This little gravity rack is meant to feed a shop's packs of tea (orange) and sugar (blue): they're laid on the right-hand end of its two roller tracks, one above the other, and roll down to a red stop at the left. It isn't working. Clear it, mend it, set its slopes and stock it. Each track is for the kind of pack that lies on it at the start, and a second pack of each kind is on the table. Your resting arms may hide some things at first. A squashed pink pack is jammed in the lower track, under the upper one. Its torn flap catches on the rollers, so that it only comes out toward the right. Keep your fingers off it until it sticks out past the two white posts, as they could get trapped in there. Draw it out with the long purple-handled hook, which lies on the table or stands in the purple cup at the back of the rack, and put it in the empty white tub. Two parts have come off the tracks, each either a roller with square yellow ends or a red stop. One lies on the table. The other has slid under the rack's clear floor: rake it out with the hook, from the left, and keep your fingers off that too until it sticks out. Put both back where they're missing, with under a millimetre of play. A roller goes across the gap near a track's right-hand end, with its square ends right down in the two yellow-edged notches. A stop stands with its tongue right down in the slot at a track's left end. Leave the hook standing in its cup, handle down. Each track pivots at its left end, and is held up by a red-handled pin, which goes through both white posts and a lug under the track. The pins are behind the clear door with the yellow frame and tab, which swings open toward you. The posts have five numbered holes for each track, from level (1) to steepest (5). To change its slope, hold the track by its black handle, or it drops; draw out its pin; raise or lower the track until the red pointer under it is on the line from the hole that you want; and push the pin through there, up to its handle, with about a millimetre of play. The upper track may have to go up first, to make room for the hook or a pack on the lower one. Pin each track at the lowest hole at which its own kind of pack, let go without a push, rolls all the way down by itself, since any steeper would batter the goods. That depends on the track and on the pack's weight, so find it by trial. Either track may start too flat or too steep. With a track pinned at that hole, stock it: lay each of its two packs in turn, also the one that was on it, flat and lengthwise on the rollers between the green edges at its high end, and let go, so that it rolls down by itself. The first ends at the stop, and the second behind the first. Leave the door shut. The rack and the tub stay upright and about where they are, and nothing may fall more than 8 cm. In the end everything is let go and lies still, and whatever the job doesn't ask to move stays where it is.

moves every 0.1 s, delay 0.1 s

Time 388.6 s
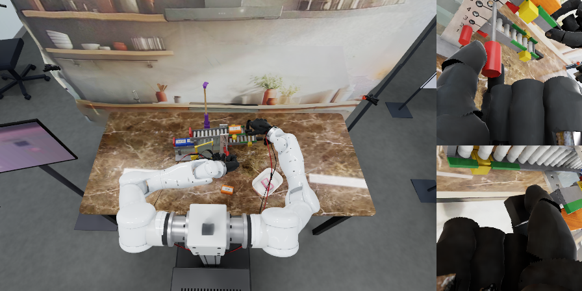C558 R546768443412548496504500400010e592738331 L518775407484549586597525505015e416735349

L498503500
hold
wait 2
R499495500500500498494 L499499501502501501490
R498492500500500496494 L498497501503502501490
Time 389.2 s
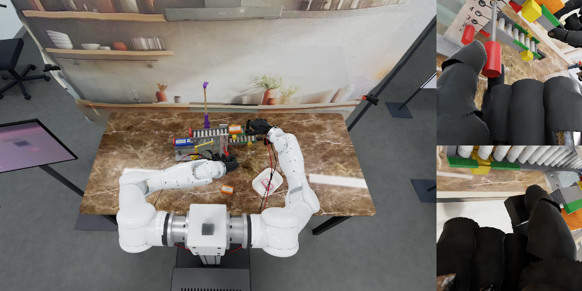C558 R546768443413548496504499400010e592737331 L517776407483548586596526504015e415735349

R498490500501499496494 L499495501503503500490
R498492499501499497494 L499494501502502500490
R499494499500500497494 L499494501502502500490
R499494499500500496494 L499494500503502500490
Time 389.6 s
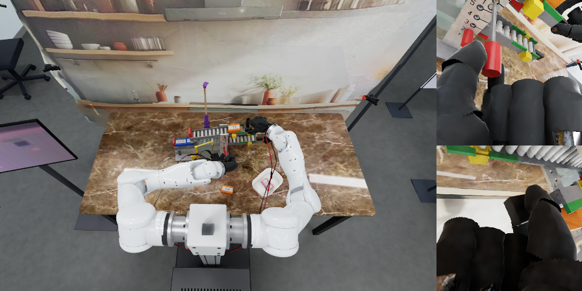C558 R546764443415552497504500400009e593737331 L517774407486545588597526502015e414733349

R499495499500499497494 L499495501503502500490
R499498499 L500497500
L500498500
hold
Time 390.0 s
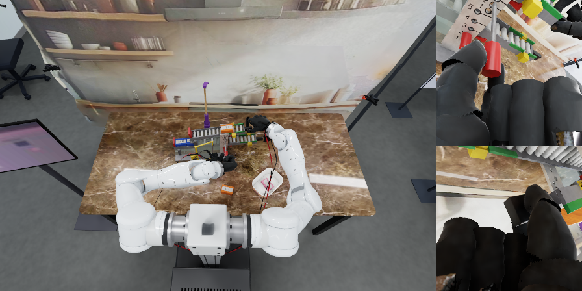C558 R545763443416554497504500400009e593736331 L516773407487543589597526501015e413732349

L501498500
L501498501
hold
hold
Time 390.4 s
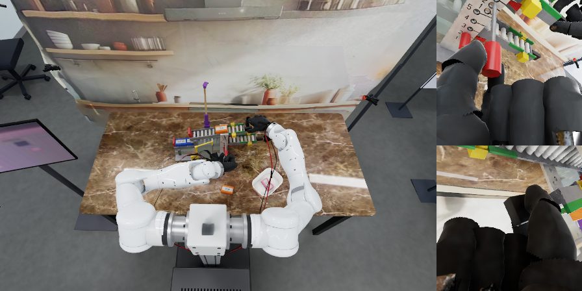C558 R545763443416554496504500400009e593736331 L516773407487543589597526501015e413732349

hold
hold
hold
hold
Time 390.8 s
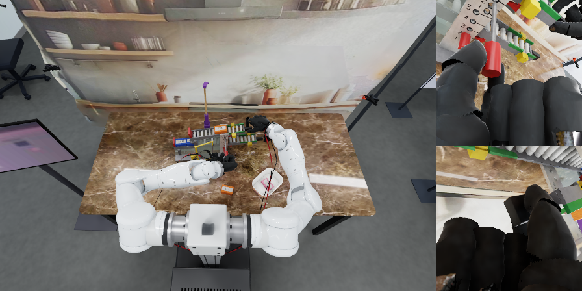C558 R545763443416554496504500400009e594736331 L516773407487543589597526501015e413732349

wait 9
R498489499501500495494 L499494499
R495478499501500491494 L498488499
R495481501502500495494 L498490500
R497491501 L499496501
hold
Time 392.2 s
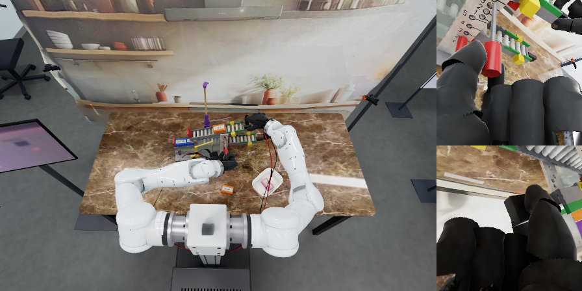C558 R544758443421561497504500400009e595734331 L516770407488543590597526501015e412732349

hold
hold
hold
hold
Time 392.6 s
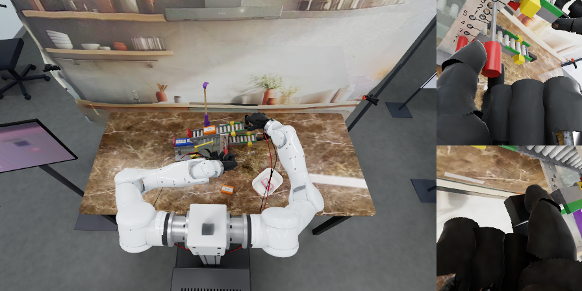C558 R544758443421561497504500400009e595734331 L516770407487543589597526501015e412732349

hold
hold
hold
hold
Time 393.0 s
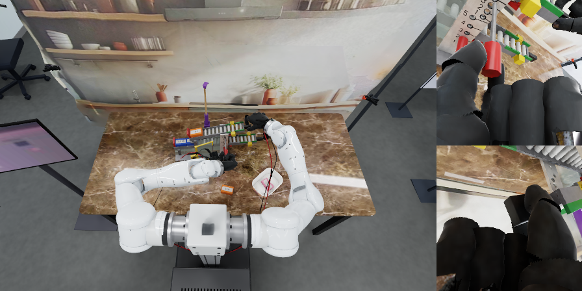C558 R544758443421561497504500400009e595734331 L516770407487543589597526501015e412731349

hold
R500500500 L499500501
R500502500 L499500502502500500490
hold
hold
